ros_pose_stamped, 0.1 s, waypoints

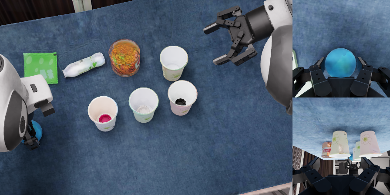R 558 -282 110, 1 87 -50, -100 1 0, 84. L 456 201 35, 0 0 -100, -97 -26 0, 62. Camera 22 -1 1038, 42 -9 -90, -21 -98 0
right_pose: {position: {x: 0.5582, y: -0.2821, z: 0.1099}, orientation: {x: -0.610, y: 0.615, z: 0.352, w: 0.354}}
right_gripper: {position: 0.0845}
left_pose: {position: {x: 0.4555, y: 0.2015, z: 0.0353}, orientation: {x: 0.794, y: -0.608, z: -0.001, w: 0.002}}
left_gripper: {position: 0.0623}

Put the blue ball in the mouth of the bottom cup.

right_pose: {position: {x: 0.5581, y: -0.2821, z: 0.1100}, orientation: {x: -0.609, y: 0.614, z: 0.355, w: 0.356}}
right_gripper: {position: 0.0849}
left_pose: {position: {x: 0.4562, y: 0.2024, z: 0.0362}, orientation: {x: 0.793, y: -0.609, z: 0.000, w: 0.003}}
left_gripper: {position: 0.0450}
